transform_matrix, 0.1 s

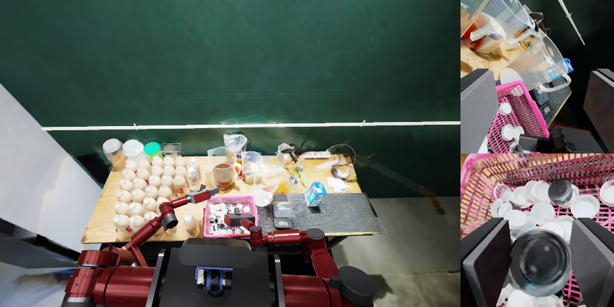R 412 -34 134, 56 41 -72, 23 -91 -34, 36. L 485 70 280, 52 -82 -24, -42 -49 76, 56. Camera -64 -32 1269, 64 2 -77, 5 -100 1
right matrix: 0.797 0.232 0.557 0.412 -0.024 -0.910 0.414 -0.034 0.603 -0.343 -0.720 0.134; gripper: 0.036
left matrix: 0.744 -0.424 0.516 0.485 0.290 -0.491 -0.822 0.070 0.602 0.761 -0.242 0.280; gripper: 0.056

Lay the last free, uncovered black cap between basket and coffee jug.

right matrix: 0.784 0.394 0.480 0.440 -0.065 -0.717 0.694 -0.039 0.618 -0.575 -0.536 0.167; gripper: 0.032
